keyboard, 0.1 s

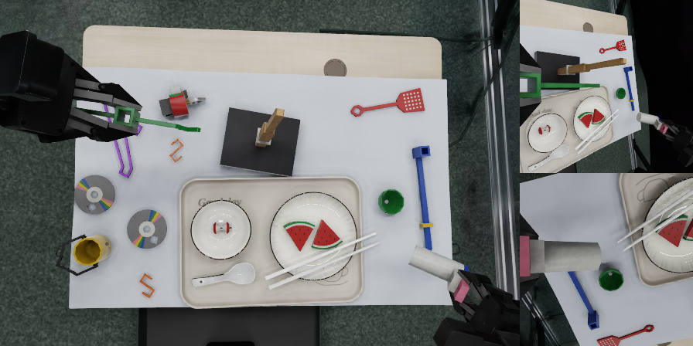R 409 691 -154, -1 91 42, 24 -41 88, 30. L -123 497 94, 70 71 -10, -15 1 -99, 22. Camera 867, 8 100 6, 100 -8 0

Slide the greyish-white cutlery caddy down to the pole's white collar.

R> a8 r11 w10 i1 q4 l5 x30 L> x22
